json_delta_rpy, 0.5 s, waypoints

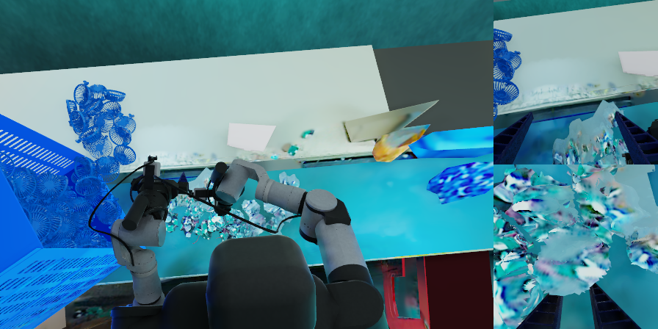R 371 82 31, -1 33 -94, 100 -7 -3, 32. L 440 225 226, 80 -12 -59, -16 -99 -2, 103. Camera 78 -14 1220, 35 -2 -94, -9 -100 -1

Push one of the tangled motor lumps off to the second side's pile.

{"right": {"position": {"x": -24.5, "y": -40.9, "z": -0.5}, "rotation": {"roll": -15.2, "pitch": 7.9, "yaw": -12.5}, "grip": 0.42}}
